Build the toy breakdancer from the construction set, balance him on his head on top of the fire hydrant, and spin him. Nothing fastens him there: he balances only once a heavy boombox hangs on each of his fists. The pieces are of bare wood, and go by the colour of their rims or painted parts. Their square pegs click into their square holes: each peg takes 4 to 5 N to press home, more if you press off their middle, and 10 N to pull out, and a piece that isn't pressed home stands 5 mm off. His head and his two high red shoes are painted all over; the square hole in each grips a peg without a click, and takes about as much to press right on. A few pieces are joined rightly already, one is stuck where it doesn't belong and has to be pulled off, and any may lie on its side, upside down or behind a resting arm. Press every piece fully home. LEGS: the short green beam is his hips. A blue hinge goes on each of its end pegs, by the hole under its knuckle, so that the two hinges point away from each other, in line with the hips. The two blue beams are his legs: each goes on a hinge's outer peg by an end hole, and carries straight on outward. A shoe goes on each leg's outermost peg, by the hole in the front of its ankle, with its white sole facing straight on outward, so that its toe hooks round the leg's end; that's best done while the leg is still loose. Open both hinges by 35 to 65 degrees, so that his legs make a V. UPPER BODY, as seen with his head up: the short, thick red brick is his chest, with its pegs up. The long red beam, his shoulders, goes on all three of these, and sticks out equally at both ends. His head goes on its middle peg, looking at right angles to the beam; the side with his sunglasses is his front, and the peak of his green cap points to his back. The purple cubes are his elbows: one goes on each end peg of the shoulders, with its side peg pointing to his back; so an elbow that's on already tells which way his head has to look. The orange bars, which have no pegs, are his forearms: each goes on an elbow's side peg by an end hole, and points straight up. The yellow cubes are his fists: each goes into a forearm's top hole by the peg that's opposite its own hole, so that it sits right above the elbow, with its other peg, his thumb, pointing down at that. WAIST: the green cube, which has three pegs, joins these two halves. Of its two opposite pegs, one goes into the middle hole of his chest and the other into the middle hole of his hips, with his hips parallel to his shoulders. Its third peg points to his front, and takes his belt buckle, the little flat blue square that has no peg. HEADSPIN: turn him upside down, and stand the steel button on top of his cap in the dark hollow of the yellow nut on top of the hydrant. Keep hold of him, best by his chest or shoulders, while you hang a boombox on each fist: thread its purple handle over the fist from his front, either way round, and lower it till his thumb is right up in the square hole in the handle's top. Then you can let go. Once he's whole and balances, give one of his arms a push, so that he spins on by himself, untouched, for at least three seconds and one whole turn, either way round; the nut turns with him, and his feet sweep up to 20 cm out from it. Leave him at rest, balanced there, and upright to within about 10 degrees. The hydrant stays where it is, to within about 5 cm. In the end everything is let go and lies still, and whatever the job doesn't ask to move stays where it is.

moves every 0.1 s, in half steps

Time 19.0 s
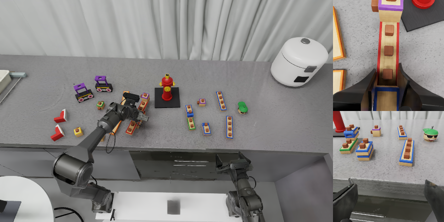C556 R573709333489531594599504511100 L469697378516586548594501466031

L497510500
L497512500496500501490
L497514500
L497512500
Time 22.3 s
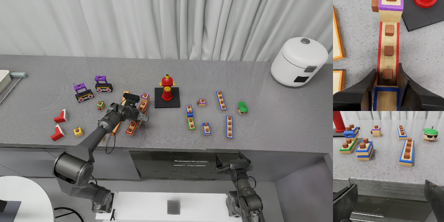C556 R573709333489531594599504511100 L469698379516586548594501467031

L503508494
L503506497
L501508499
L500508500
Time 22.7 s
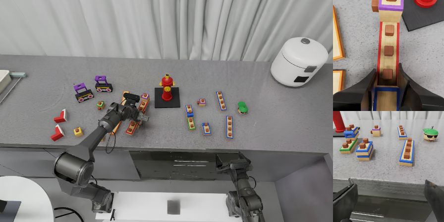C556 R573709333489531594599504511100 L469698379515587548594501467031

L499506499
L496508499
L494508497
L493508496
L493508493
L492508491
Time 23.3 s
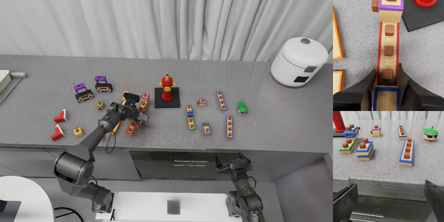C556 R573709333489531594599504511100 L469698379516587548594501467031

L493508490
L492508489
L493508487
L495508483
L497508483
L499508484494500503490
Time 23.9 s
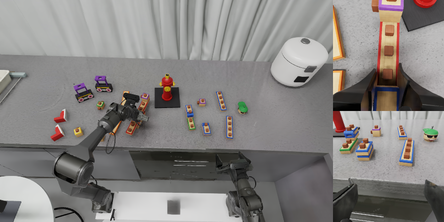C556 R573709333489531594599504511100 L469698379516586548594501467031

L499508487494500503490
L502508487494500503490
L500510489494500503490
L497512491493500501490
L497512491493500501490
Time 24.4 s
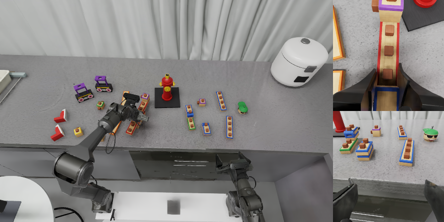C556 R573709333489531594599504511100 L469698379516586548594501467031

L496512493494500503490
L497512491493500501490
L497512491493500501490
L497510491493500501490
L497512491493500501490
L497512491493500501490
L497512491493500501490
L497512491493500501490
L497512491493500501490
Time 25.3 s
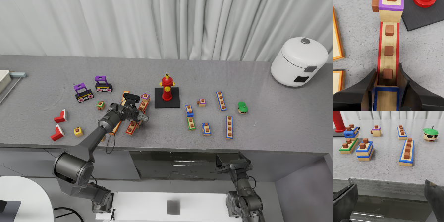C556 R573709333489531594599504511100 L469698379516586548594501466031

L497512491493500501490
L497512491493500501490
L497512491493498501490
L499496493497498500490
L499482496501498499490
L486480500503496500490
L474478505504492499490
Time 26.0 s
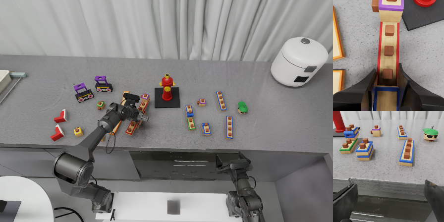C556 R573709333489531594599504511100 L469698379516587547594501467031

L467474506504490499490
L467472509507490499490
L474470508507492499490
L486470505509494497490
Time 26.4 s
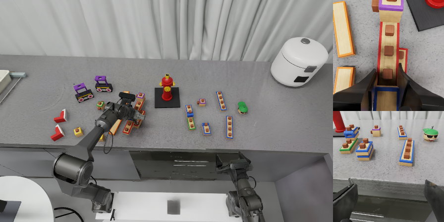C556 R573709333489531594599504511100 L464698380513587548596501472031

L486470505509494497490
L486468505509494497490
L484470507509494497490
L484468507510494499490
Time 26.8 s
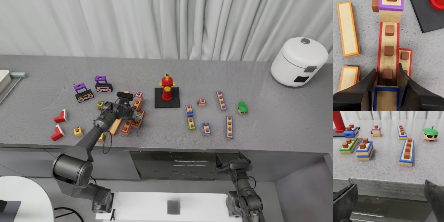C556 R573709333489531594599504511100 L462697380512587548597501474031

L484468507510496499490
L489470505509496497490
L494472506509498497490
L499472504507498499490
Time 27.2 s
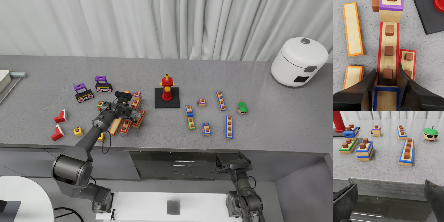C556 R573709333489531594599504511100 L460697381511586549597501476031

L500472503507498499490
L500472503509498497490
L499472504509500497490
L499472504509500497490
L500472506510500499490
L501472504509500497490
L501472504509500497490
L501472504509500497490
L501472504509500497490
L501472504509500497490
L501472504509500497490
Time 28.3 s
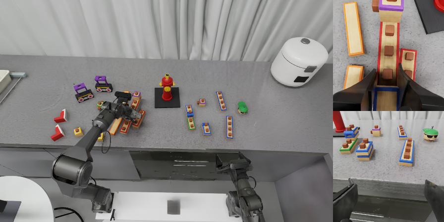C556 R573709333489531594599504511100 L460697381511587549597501476031

L501472504509500497490
L501476504507500499490
L501482504
L501488504
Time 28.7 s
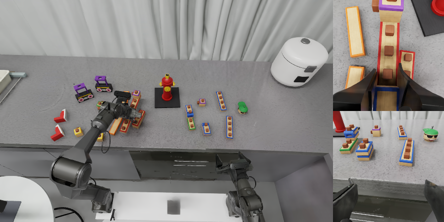C556 R573709333489531594599504511100 L460695380512585551597501476031

L501490504
L501490504
L500492503
L500494503
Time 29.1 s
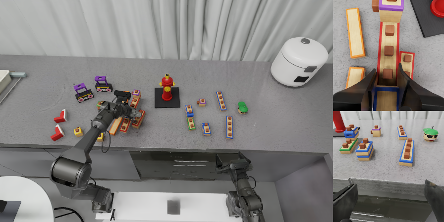C556 R573709333489531594599504511100 L460694381512585551597501476031

L500494503
L500496503
L500496503
L513500499500502500490
L524504496499506501490
L521504496
L523508495499508501490
L523510495499506501490
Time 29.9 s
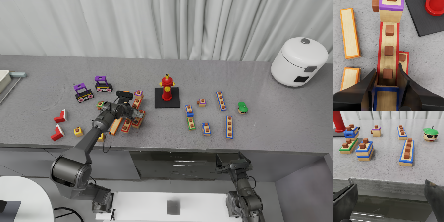C556 R573709333489531594599504511100 L463694380514585551596501473031

L526512495497508503490
L518512496497506503490
L517514497
L517516497496504501490
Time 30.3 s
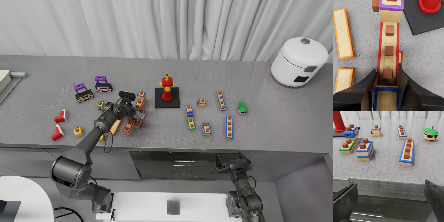C556 R573709333489531594599504511100 L466694379515585550595501470031

L517516497496504501490
L517516497496506501490
L517516497496506501490
L516514499
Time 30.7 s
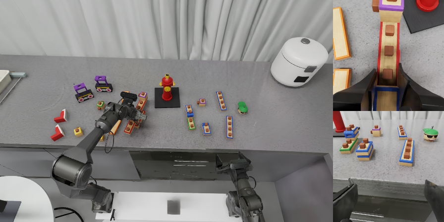C556 R573709333489531594599504511100 L467695379515586549595501469031

L513512499
L510510499
L508508500
L508508500
L508508500
L508508500
L508508500
L508508500
L508508500
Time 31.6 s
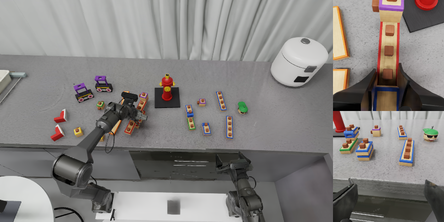C556 R573709333489531594599504511100 L468696379516586548595501468031

L507506499
L504504499
hold
L500504500
L501506499
L500510500499500501490
L500514500
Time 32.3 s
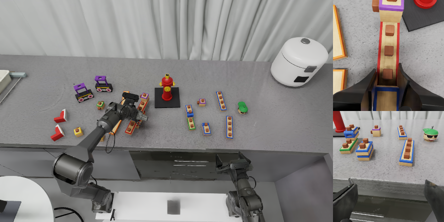C556 R573709333489531594599504511100 L469697379516587547594501467031

L500516500496500501490
L500516500
L500512500
L499508499
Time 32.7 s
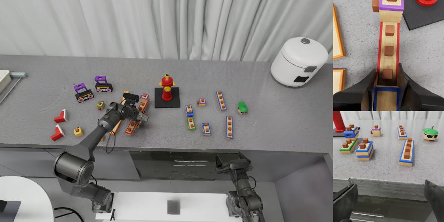C556 R573709333489531594599504511100 L469698379516587546594501467031

L499508499
L499508499
L499508499
L499508499
L499508499
L499508499
L500506500
L499506499
L500504500
L501504504
L499504504
L497504503
L494504503
L493504501
L493504498
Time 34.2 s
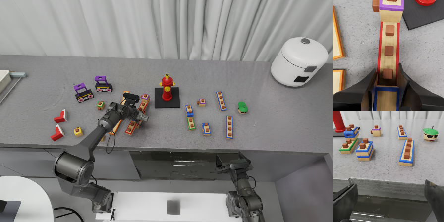C556 R573709333489531594599504511100 L469698379516587546594501466031

L493504496
L493504493
L494504491
L496506490
L496506487
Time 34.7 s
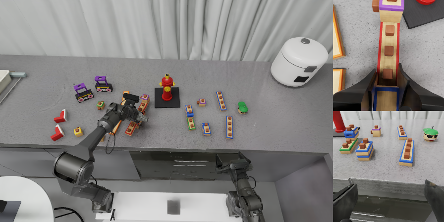C556 R573709333489531594599504511100 L469699378516587546594501466031

L499502490
L503496494
L504496496
L506496497
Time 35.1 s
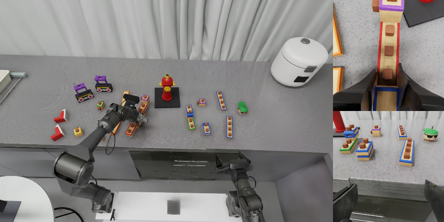C556 R573709333489531594599504511100 L469699378516587546594500467031

L506496500
L504496501
L503496506
L503496509
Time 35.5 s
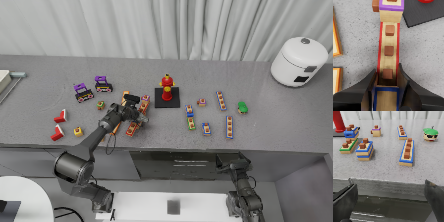C556 R573709333489531594599504511100 L469699378516587546594500467031

L500496508
L497496508
L494496508
L490496507
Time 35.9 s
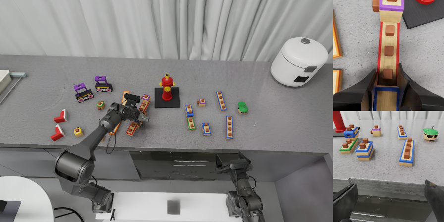C556 R573709333489531594599504511100 L470699379516587546594500466031

L487496504
L486496503
L486496500
L485498495
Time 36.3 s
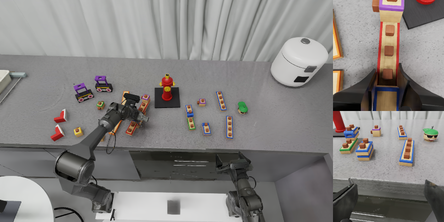C556 R573709333489531594599504511100 L469699379517587546594500466031

L486498491
L487498490
L490498487
L492498486497498503490
